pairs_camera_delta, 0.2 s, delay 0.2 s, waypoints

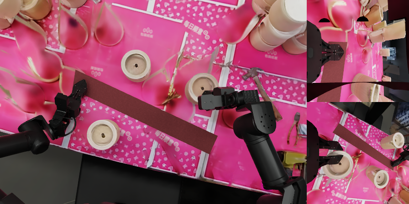R 205 -3 1189, -31 7 95, -9 -99 4, 20. L -314 -83 1337, 22 -73 64, 96 28 -2, 0. Camera 1352, 0 -4 -100

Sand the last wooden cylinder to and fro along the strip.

R: position x=-14 y=+3 z=+2 rotation rx=+0.5 ry=-0.2 rz=-4.4 grip=-20 | L: position x=-2 y=+5 z=+6 rotation rx=-0.9 ry=-0.6 rz=+0.1
